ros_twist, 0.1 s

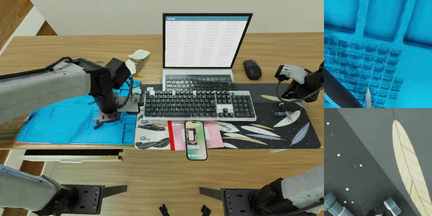R 355 -461 78, 13 11 -99, 83 -56 5, 5. L 274 189 46, 2 13 -99, -97 -22 -5, 9. Camera 56 -5 551, 45 2 -89, 2 -100 -1

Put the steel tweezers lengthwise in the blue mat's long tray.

right_twist: {linear: {x: 0.010, y: 0.099, z: 0.075}, angular: {x: 0.24, y: -0.28, z: -0.39}}
right_gripper: {position: 0.000}
left_twist: {linear: {x: 0.015, y: 0.047, z: 0.003}, angular: {x: 0.02, y: -0.06, z: 0.51}}
left_gripper: {position: 0.000}
